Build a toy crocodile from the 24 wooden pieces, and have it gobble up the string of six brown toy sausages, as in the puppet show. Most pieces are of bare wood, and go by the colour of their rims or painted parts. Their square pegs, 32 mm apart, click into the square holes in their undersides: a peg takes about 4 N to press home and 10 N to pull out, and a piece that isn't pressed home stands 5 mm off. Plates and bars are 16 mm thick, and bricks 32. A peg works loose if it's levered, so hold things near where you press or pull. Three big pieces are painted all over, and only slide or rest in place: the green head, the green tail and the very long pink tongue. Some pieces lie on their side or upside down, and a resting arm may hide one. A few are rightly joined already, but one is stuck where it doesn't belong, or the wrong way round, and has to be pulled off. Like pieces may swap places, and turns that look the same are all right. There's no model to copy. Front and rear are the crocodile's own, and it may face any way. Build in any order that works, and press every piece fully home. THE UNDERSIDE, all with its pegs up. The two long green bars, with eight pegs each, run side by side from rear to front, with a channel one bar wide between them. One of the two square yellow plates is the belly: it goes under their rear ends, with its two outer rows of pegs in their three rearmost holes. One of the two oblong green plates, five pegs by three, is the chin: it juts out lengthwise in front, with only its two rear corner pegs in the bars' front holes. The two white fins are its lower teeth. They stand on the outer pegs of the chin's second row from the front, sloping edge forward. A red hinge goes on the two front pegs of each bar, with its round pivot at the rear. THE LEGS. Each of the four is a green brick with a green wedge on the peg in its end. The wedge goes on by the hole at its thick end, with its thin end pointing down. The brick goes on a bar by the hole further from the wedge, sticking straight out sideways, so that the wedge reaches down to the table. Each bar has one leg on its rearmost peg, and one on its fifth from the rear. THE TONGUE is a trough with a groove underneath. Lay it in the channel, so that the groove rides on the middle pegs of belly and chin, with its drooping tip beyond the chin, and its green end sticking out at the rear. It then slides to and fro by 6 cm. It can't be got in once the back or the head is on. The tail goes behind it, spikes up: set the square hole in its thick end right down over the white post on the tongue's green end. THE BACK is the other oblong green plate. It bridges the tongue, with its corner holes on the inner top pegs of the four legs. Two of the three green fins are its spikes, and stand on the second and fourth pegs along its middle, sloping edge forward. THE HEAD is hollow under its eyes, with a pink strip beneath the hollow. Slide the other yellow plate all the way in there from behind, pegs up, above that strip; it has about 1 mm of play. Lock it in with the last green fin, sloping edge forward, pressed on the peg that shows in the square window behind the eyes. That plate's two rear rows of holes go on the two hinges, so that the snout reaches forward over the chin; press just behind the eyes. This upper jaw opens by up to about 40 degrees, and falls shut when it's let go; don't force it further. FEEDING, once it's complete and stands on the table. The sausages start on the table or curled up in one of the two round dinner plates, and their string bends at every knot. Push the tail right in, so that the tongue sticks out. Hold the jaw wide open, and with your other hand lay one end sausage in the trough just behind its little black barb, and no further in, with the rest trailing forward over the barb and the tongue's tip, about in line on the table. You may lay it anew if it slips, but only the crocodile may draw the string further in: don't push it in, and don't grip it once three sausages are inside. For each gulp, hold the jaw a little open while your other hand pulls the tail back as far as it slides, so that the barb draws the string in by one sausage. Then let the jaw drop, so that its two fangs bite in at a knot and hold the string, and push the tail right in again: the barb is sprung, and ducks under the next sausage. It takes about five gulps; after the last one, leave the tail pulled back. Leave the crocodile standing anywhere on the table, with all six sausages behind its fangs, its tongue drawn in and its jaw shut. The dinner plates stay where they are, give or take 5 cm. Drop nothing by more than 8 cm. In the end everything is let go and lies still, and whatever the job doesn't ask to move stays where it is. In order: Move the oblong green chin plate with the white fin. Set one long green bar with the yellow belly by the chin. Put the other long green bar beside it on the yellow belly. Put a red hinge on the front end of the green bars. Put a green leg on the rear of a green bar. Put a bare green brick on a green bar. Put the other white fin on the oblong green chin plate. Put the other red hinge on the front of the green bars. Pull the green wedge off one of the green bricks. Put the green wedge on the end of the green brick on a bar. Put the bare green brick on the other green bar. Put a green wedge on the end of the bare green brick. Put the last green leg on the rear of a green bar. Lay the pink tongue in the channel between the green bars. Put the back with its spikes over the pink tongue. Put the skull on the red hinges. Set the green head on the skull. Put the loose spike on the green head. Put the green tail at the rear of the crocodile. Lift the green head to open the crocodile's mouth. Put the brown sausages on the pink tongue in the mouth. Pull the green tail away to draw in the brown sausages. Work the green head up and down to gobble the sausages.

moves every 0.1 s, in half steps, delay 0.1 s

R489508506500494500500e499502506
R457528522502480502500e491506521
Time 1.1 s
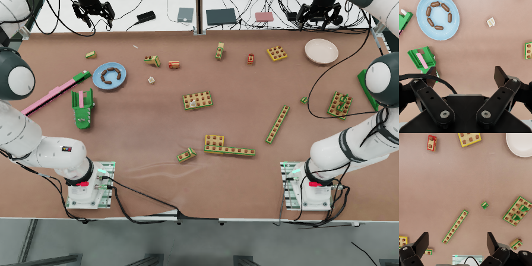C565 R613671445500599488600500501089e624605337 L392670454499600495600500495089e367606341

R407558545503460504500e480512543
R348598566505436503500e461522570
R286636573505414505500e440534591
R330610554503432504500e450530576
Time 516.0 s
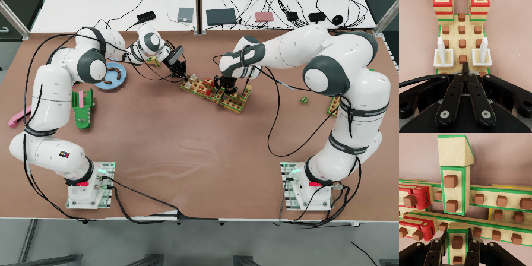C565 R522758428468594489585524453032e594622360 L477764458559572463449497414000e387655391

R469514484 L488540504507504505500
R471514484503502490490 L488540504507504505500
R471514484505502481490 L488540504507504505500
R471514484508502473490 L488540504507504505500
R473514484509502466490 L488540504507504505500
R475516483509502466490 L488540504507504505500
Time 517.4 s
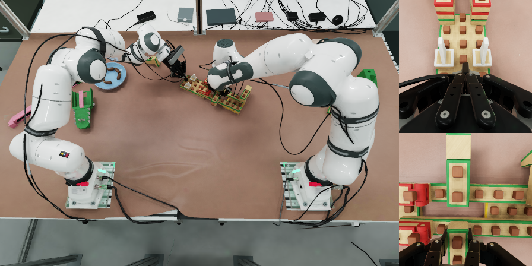C565 R520759426497600497587501451032e584624354 L477764458559572463449497414000e387655391

R493506497503498493490 L488540504507504505500
R493506497503498493490 L488540502507504505500
R493506497503498493490 L488540504507504505500
R493506497503498493490 L494516501505502503500
R493506497503498493490 L498494500502500500500
R493506497503498493490 L487468506
R493506497503498493490 L476440514
R493506497503498493490 L473438512
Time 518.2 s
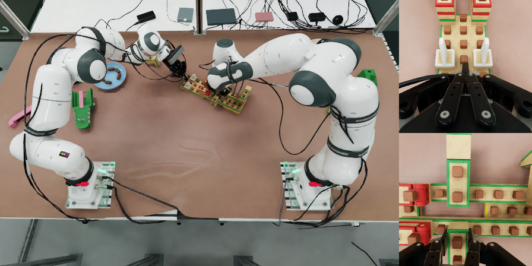C565 R520759426497600497588501452032e584624354 L477762459559572463449498414000e387655391

R498504498501500496514 L449432509498500500540
R502502500500502500512 L428434506498500502540
R504500501498502500512 L420440503498502502540
R504500501498502500507 L407444501501502504540
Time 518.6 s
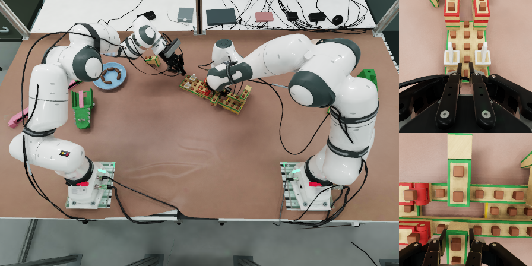C565 R520760426498600498588501452044e584624354 L472753463561570463450498413025e384651391

R504498501 L400448494501502504540
R504498501 L399452488503504506540
R504498501 L395452485503506506539
R504498501 L393452485503506506527
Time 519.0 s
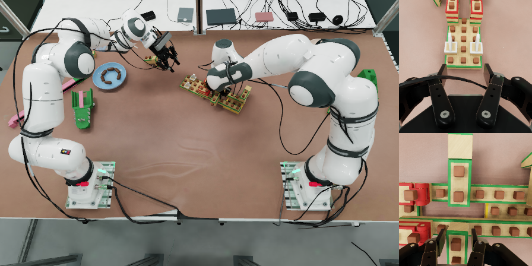C565 R519760426497600498588501452044e584624354 L461745466562570463452497413072e378646390

R506498499 L395454485505506505515
R506480501 L419470481505506505500
R506462501 L444484476505508505500
R506446499 L466498473505508505500
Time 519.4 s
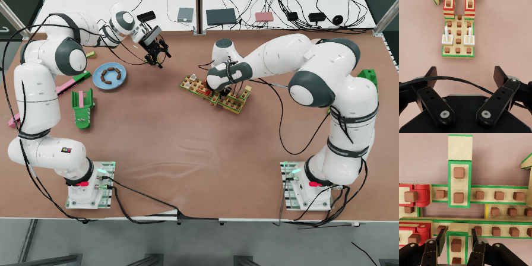C565 R519759427497600498587501452044e584624354 L450739468562570464452497412088e374642388

R507432495 L476504473505508505500
R511440490 L478506475505508505500
R514454488 L479504477505508505500
R514476484503500493460 L479502481505506505500
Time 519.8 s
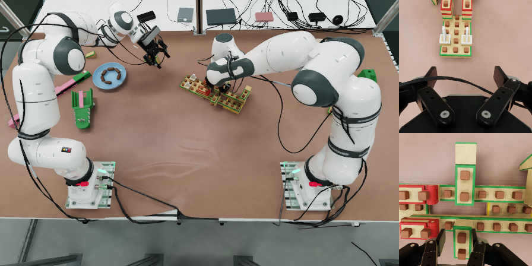C565 R518753428496600497587502451044e585623353 L450739466561570463451497413088e374641387

R513492480507500489460 L480502485503504506500
R513500480505500489460 L485504492
R514506482505500491474 L492504497
R510510486503500495489 L496506501
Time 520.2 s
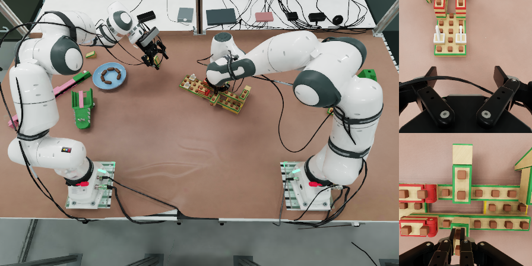C565 R518752427498600498587501451002e586622353 L447739464559572462449497414088e373639386

R510514488505500495500 L501506504
R513520490503498495500 L503504504
R517526492503498493500 L503502506
R521532491503498493500 L503500506
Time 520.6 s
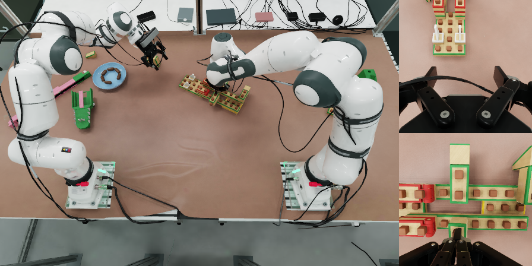C565 R518752427498600498587500451000e586622353 L447739464559572463449497414088e373638386

R523538493503498492500 L503500506
R527542494503498492500 L503500506
R527546494501498492500 L505500505
R530548496501498492500 L505500503
R530546498501498492500 L505500503
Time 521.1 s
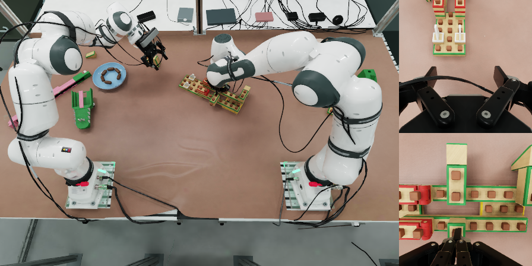C565 R519754427499600497587500450000e586622353 L447739464559572463449497414088e373638386

R527550492501498492500 L505500503
R524552486501498492500 L505500503
R523552491501498492500 L505502503
R521552493501498492500 L505502503
R516552486501498492500 L504502501
R511552476501498492500
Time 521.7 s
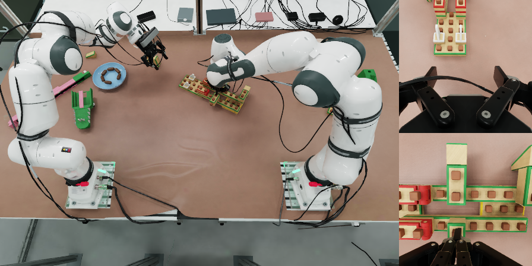C565 R519754427499600497587500450000e586622353 L447739464559572463449497414088e373638386

R521552475501498492500
R531552475501498492500
R525534480503498492500
R520516485503498493500
